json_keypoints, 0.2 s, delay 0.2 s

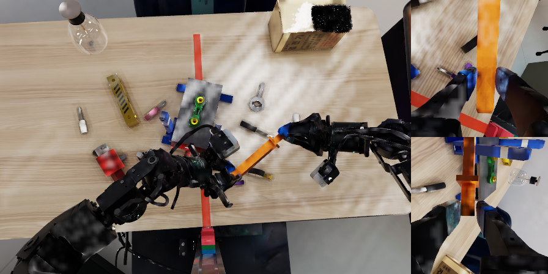R 287 -175 156, 24 81 -54, 20 50 84, 15. L 210 -73 119, 0 -74 -68, -79 -42 45, 20. Camera 154 1 750, 22 -2 -98, -5 -100 1
{"right": {"points": [258.5, -272.1, 220.6, 283.2, -184.3, 140.7, 290.4, -166.4, 170.5]}, "left": {"points": [209.6, 15.4, 200.3, 194.2, -81.4, 128.2, 225.7, -64.8, 110.2]}}

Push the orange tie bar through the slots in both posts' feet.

{"right": {"points": [257.2, -272.5, 217.9, 283.6, -180.8, 144.3, 287.6, -170.7, 161.1]}, "left": {"points": [209.4, 15.6, 200.2, 201.8, -77.0, 123.7, 217.6, -68.7, 114.7]}}
